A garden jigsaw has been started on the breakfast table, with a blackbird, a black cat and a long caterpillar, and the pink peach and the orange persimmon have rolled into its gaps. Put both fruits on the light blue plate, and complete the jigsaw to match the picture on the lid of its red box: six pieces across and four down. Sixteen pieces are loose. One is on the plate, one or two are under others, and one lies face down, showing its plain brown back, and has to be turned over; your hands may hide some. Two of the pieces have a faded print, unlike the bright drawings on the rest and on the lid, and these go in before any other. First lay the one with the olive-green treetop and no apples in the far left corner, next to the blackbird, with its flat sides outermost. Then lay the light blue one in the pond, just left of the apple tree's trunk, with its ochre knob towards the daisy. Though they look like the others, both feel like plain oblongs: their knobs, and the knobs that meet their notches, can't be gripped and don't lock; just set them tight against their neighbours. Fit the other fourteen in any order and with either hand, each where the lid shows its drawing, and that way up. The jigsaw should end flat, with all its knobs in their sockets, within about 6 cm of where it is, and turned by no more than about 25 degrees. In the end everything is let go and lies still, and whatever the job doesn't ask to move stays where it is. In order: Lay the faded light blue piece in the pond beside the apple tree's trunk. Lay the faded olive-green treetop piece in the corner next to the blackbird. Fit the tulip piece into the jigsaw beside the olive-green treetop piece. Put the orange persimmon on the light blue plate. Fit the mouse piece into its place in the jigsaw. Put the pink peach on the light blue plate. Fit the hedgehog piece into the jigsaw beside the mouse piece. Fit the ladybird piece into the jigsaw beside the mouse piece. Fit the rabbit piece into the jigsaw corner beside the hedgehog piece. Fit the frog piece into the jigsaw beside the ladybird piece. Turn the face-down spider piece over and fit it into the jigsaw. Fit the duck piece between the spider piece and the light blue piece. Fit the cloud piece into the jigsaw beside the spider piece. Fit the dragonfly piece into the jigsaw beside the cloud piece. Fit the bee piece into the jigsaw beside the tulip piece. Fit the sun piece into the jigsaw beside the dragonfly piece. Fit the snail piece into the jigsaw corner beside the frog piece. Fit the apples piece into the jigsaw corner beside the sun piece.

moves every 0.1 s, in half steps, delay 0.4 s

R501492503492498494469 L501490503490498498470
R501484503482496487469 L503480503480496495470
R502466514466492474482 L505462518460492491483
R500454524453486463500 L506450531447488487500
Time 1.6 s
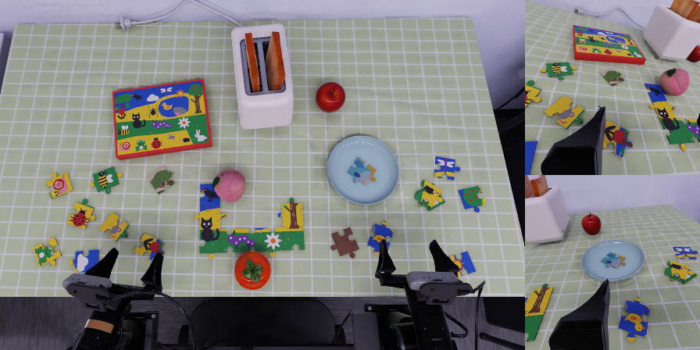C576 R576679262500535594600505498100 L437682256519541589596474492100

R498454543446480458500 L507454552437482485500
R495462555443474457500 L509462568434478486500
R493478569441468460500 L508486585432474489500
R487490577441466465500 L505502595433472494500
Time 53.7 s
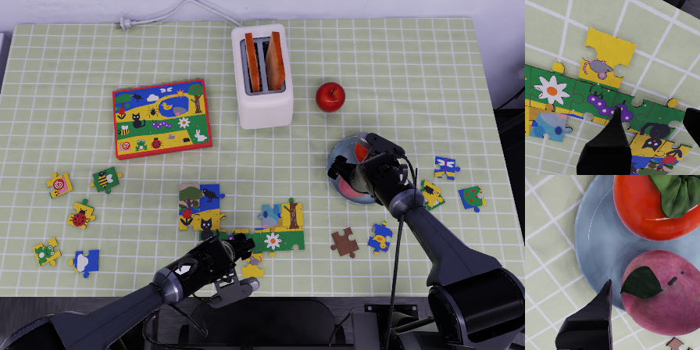C576 R559704299510598515586499449094 L477705256497600508410501457068

R541460492498544510500 L357494530499370488500
R571474493498572514500 L356494531499370488500
R587482493498594519500 L354494531500368491500
R597486494498606519500 L354496532499372493500
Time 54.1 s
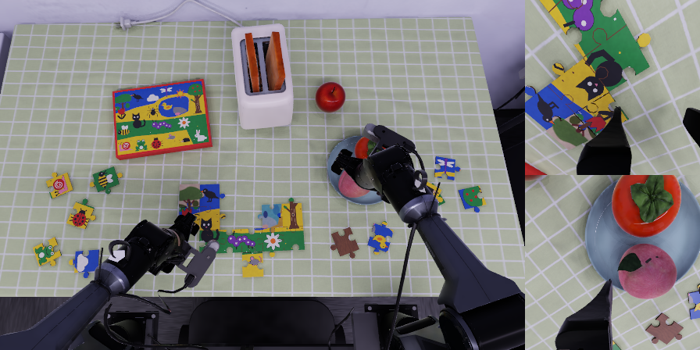C576 R558691299510598515584500446094 L452704261498600505455503411068

R597486494498608519500 L352496536499374493500
R596486495497608516500 L351494538501380494500
R596490495495608515500 L352494536500384496500
R590494495496602514500 L372494530499402497500
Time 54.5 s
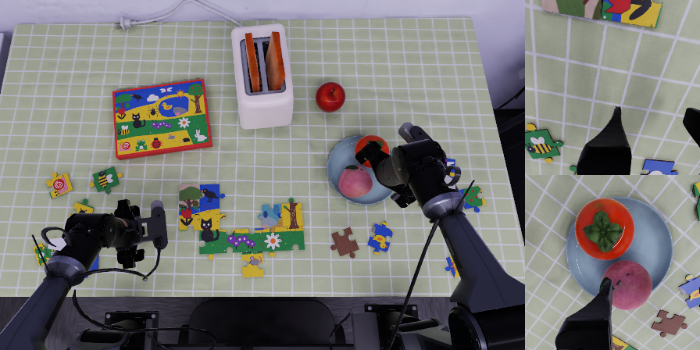C576 R571688298508599510557504418094 L428704266499600503527503404068

R585496492499596513500 L390494525499420497500
R569532494495580511500 L425498516499446497500
R555568494491566511500 L447502511499464497500
R541586497491548509500 L470506508499480497500
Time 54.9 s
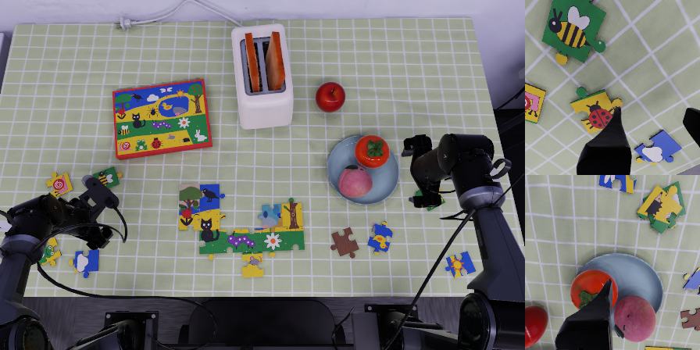C576 R588687298505600506500506400094 L403705272499600502581502442068

R531588499495538506500 L481508507500490500500
R518568499498526504500 L490504507
R511552500501518503500 L492498507
R505534498501510503500 L493496506
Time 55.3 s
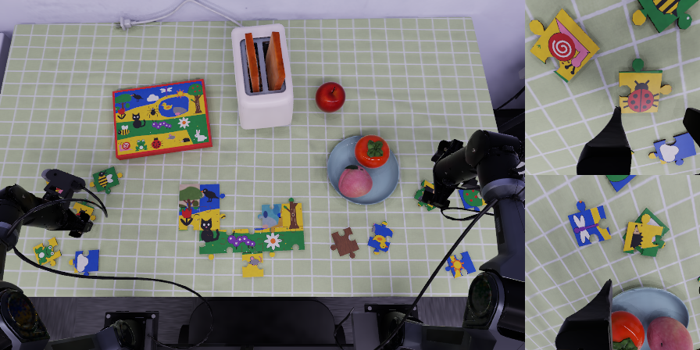C576 R600693297502600500457501410094 L391706275500600500595500469068

R503524497501506503500 L493494506
R501512498 L493494506
R499506497 L493496506
L493496506
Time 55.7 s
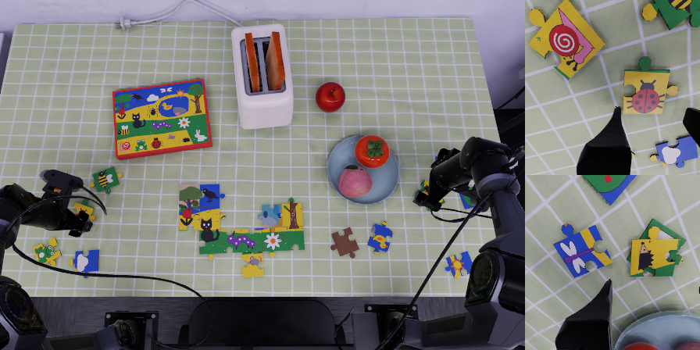C576 R604705296501600499446500416094 L390707275501600499596499471068

R499502497 L494496504
R499502497 L497498503
R497502497
R499500497
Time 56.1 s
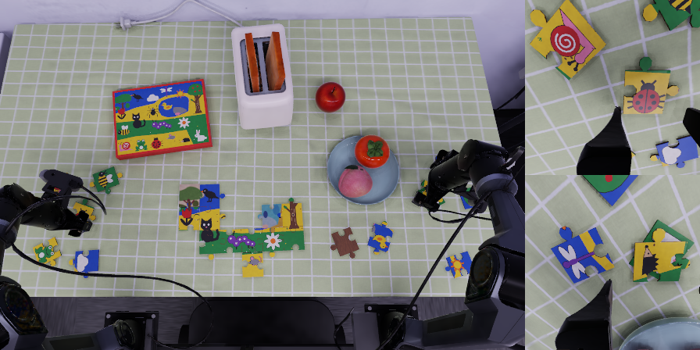C576 R604707297502600499446500416094 L390707275501600499596499472068

R500500496
hold
hold
hold
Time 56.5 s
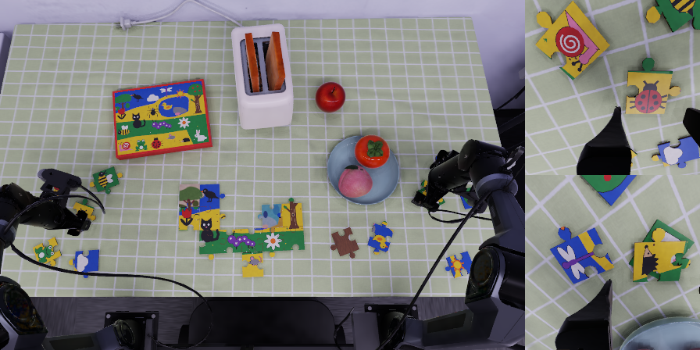C576 R604707297501600499445500417094 L389706275500600500596500472068

hold
R502508496500498500480 L498510499
R502518490500498500480 L496522498
R502524490500498500489 L496526498
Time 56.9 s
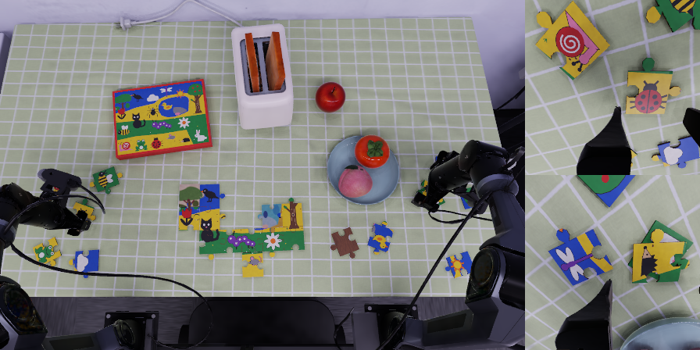C576 R604707296500600499444500417094 L389706275500600500596500472068

R502524495 L500530496
R503518499 L503524493
R502514501 L503520493
R501508503 L505512494
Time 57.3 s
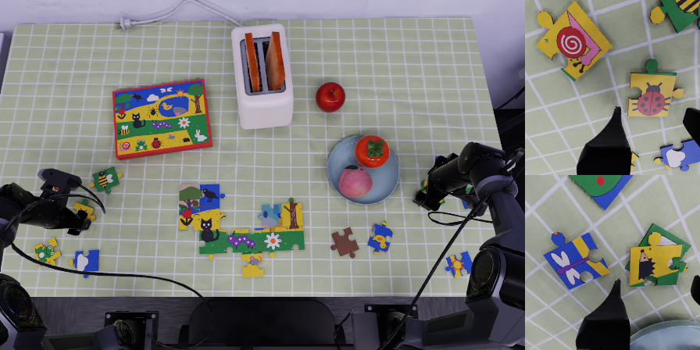C576 R604708295500600499444499417076 L388708276500600500596500472068

R499504502 L505508494
L506506492
L506506492
L506506492
